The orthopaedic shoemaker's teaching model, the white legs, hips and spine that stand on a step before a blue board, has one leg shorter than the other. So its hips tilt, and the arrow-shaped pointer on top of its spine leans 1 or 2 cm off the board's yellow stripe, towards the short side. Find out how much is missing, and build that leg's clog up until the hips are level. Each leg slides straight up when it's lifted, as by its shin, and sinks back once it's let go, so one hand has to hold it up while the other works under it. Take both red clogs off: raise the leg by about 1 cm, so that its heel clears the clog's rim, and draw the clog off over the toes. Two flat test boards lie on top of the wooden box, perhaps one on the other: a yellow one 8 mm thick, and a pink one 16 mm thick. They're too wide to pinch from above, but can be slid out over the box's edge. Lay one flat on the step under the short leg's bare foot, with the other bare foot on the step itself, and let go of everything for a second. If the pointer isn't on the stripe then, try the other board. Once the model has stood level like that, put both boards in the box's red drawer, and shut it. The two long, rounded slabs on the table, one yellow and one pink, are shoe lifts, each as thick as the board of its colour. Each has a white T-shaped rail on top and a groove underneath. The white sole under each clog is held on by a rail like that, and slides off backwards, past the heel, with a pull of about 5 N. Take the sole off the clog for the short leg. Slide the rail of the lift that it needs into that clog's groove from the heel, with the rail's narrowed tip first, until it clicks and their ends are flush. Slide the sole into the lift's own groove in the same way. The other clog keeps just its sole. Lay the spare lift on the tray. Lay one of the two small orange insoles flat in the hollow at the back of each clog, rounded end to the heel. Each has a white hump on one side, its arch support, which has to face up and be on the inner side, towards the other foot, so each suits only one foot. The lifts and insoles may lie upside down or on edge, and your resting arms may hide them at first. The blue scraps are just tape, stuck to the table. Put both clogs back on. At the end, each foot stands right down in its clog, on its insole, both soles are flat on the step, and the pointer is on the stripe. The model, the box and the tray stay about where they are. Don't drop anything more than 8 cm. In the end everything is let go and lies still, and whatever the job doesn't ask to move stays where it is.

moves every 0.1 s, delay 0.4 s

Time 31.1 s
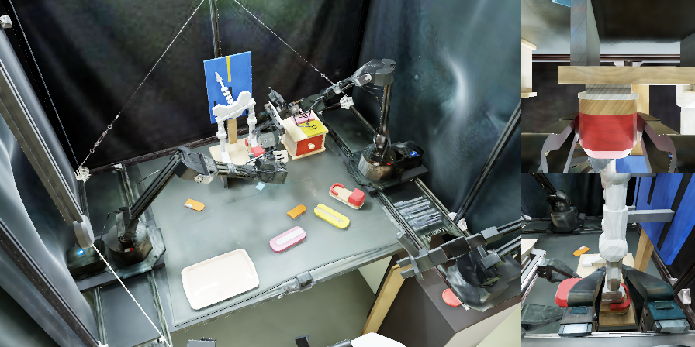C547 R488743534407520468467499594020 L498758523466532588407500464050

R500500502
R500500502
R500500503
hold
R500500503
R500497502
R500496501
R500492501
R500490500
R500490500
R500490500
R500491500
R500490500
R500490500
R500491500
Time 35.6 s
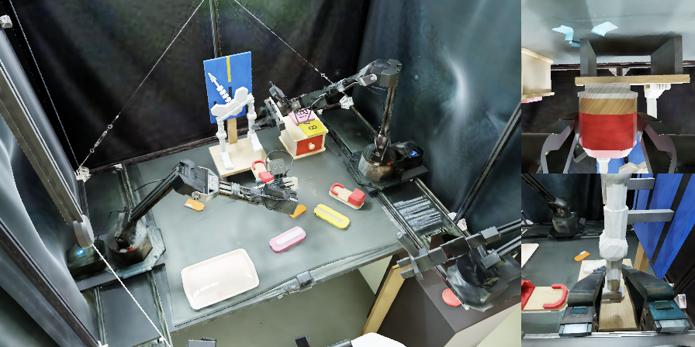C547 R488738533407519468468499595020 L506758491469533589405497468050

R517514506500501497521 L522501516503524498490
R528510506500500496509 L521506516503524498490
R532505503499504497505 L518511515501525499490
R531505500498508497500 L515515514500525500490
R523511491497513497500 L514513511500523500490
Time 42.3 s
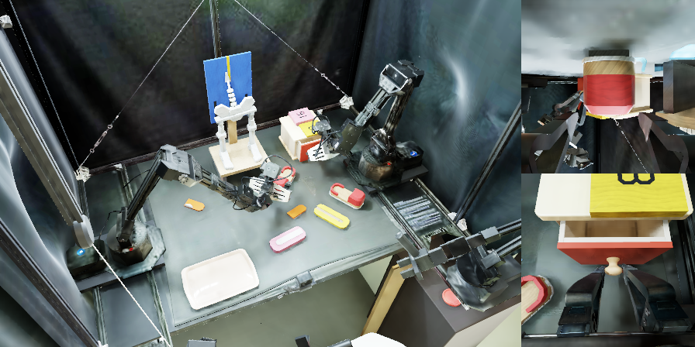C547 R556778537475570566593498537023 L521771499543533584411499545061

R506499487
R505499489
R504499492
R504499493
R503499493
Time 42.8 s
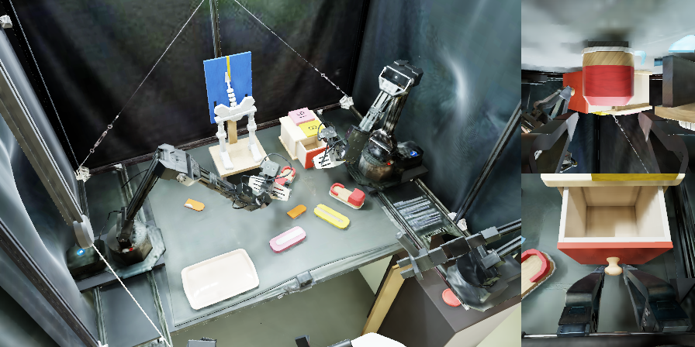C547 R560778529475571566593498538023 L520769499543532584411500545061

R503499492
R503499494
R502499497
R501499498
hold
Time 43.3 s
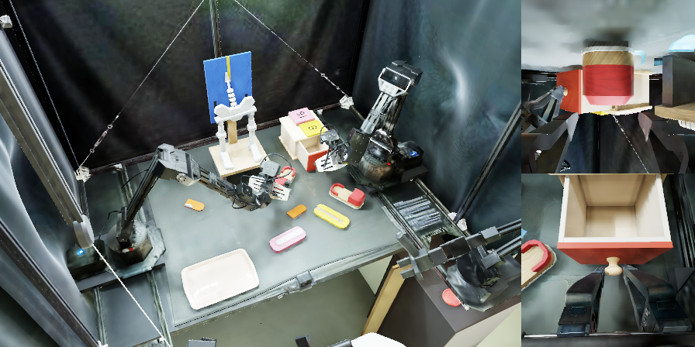C547 R561778525475571566593498538023 L520769499543532584411500545061

hold
hold
hold
hold
hold
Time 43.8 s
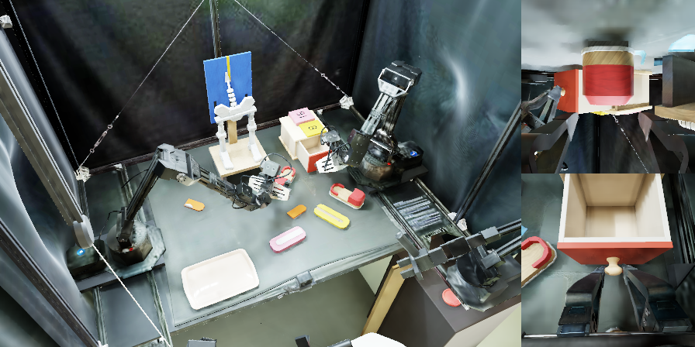C547 R562778524475571566593498538023 L520769499543532584411500545061

L497496501498500502500
L493493502496501504500
R500500500500501501518 L483483503492502506500
R500500500500501501518 L474477507488502509500
R499501500500499500513 L478483509491500506500
L477484508490501505500
L472485506489503507500
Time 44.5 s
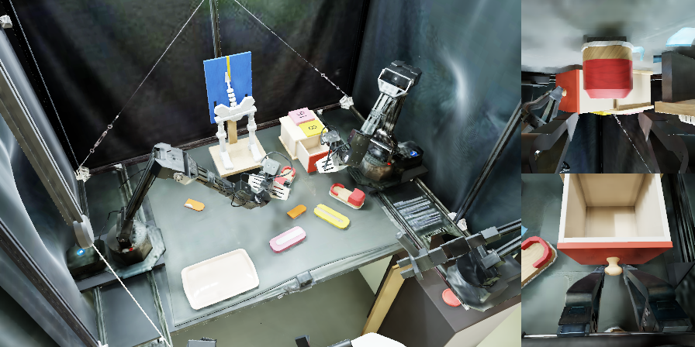C547 R562778524476571566593498536024 L520767498543536582412497548061

L472482506489503506500
R501496498 L468483508489503505500
R502492495 L466484506488504505500
R502490494 L468486506489504503500
R498484488498498501500 L466488507489504502495
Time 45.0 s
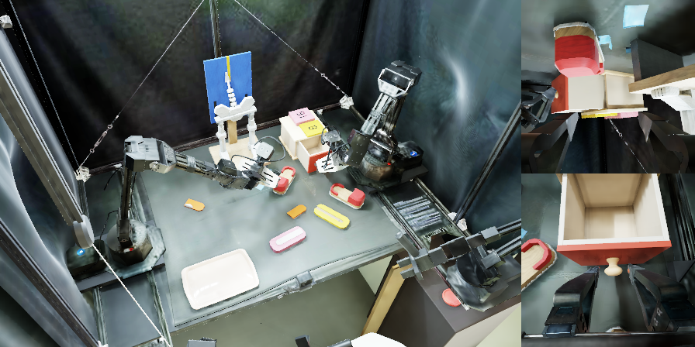C547 R562778524476571567594499535039 L509757500542553574416492553061

R495478483497497503500 L465489506490505502495
R495479483497498503500 L470491506491504501500
R483483482495496506500 L470493506492504499500
R471486480493494510500 L468495505492506498500
R472489483494494509500 L473496505493504498500
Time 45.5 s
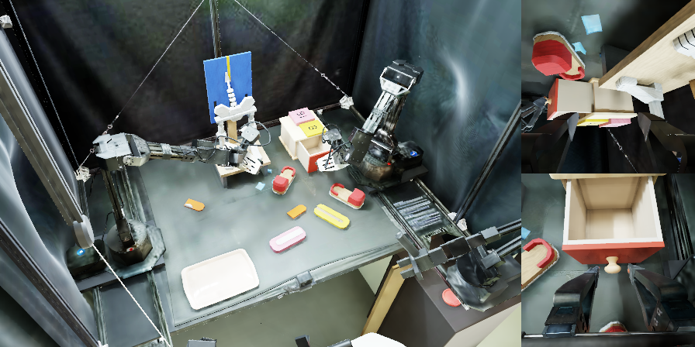C547 R562774522476571566593499536039 L494750502542566562423491563059

R468492486493494510492 L474497506494503496500
R462493488491494512492 L474500506495505496500
R464495489491494512500 L476500507496504496500
R462495492491493513495 L476501510497503494494
R459495494491492513495 L477502510497504493494
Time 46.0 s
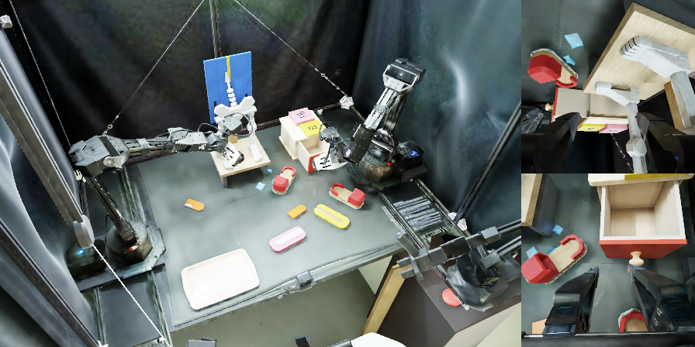C547 R553769515464572560590510542038 L480745504547572551431494572057

R465496497493494511500 L480503509497502493500
R465496502493493511494 L482503512498502491500
R462495503491492512494 L484504514500504490500
R469496505493493510500 L487504514499502491500
R472496510492493509493 L488503517500502489500
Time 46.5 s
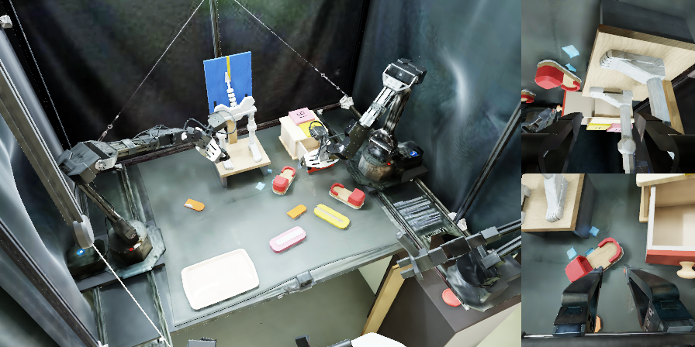C547 R537767512446571546582531548028 L469744505556571543441498581052

R469494512490490509494 L490506518502504487500
R476495512492493507500 L491508517500501489500
R481493517490493504493 L491509519500501487500
R482491517486490503493 L492510519502504485500
R486487526482491501493 L489511520504504482500
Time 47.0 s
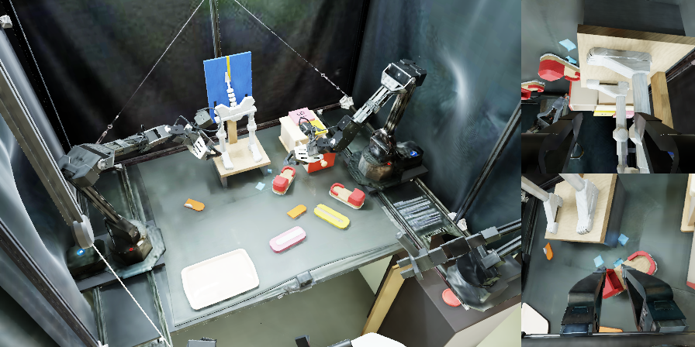C547 R521766513431566531570551550018 L463743509569561539452499588052

R491483529482491498500 L487510520504502480500
R499480529483492495495 L489510516504502481500
R506478531484492493500 L489509514504502482500
R515479532489494489500 L492509511502500486500
R520480532493495487500 L493509509500499489500
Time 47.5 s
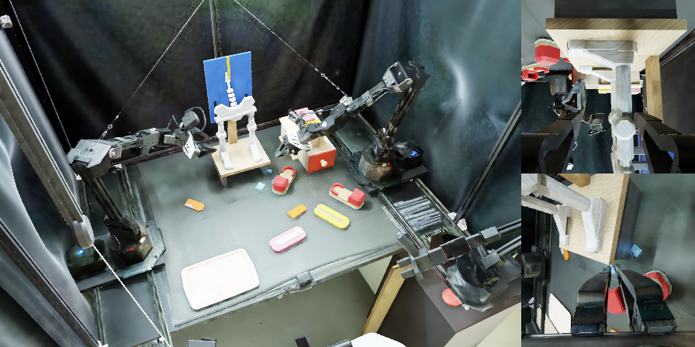C547 R514764522427567508564564544004 L460743515583542536461497592052

R517483524497496490500 L495509506498498493500
R520486523499498489500 L495510505497498496500
R522488523500499488500 L496510505496498498500
R520489522501499489500 L496510505496498499500
R518491520501500491500 L496509505496497499500
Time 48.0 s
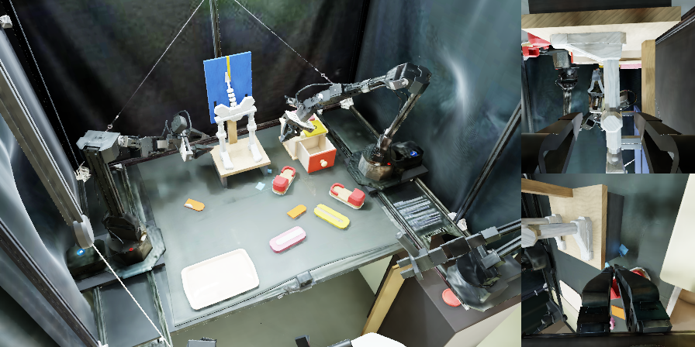C547 R520759534439578487571561535000 L457743518592521534466496594052

R517494515501500492500 L496509505496497499500
R514495513501501493500 L498507504497498499500
R510494511501501495500 L498504503
R507494510501501496500 L499502501
R505495508
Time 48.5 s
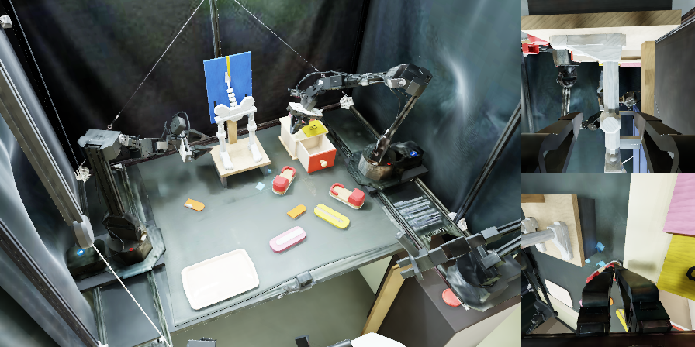C547 R531758543456588485581547535000 L457744519592519534466497594052

R503495506500500499500
R503495507500501498500
R503496507501500498500
R504496506501500498500
R502495505
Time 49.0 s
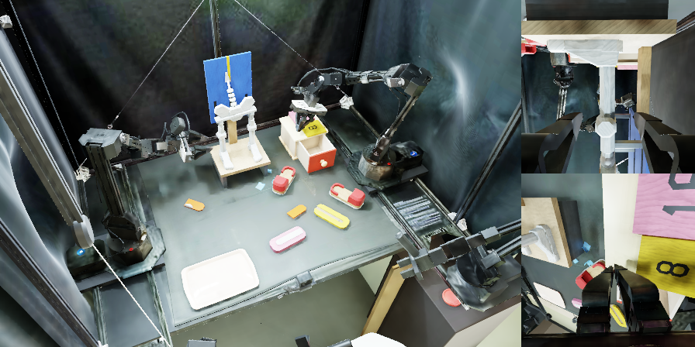C547 R537758547464592486585538535000 L456745520592519535465499593052

R500495503
R497495502
R497495501
R497495501
R497495501
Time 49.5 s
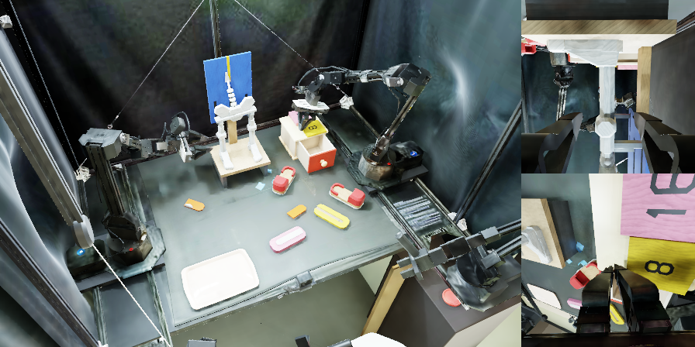C547 R540759549468594487587534536000 L456745520592519535464499593052

R498496501
R499497500
R499498501
hold
hold
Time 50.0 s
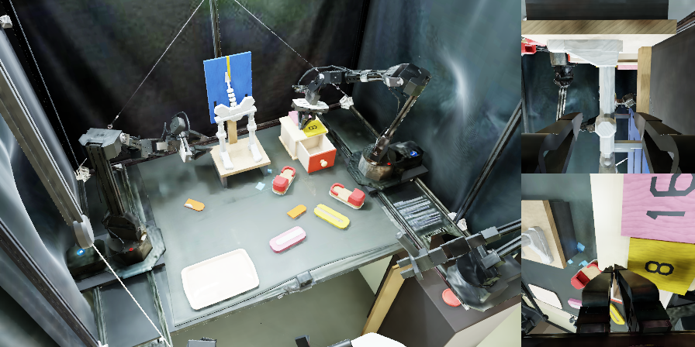C547 R539758549468594487587535536000 L456745520592519535464499593052

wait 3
R500503500
R500505500
R500508500
R502511499
R503514498
R503514497
R503514497
R504514498
